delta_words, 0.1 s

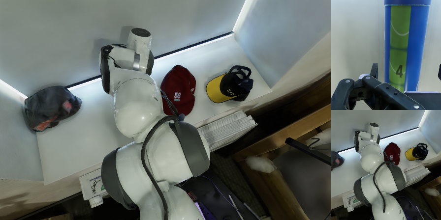R -169 812 445, -25 95 -18, 83 31 47, 88. Camera 900, 0 92 40, 100 0 0

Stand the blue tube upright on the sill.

R left 17 down 50 near 3 tipaway 1 cw 1 tipleft 1
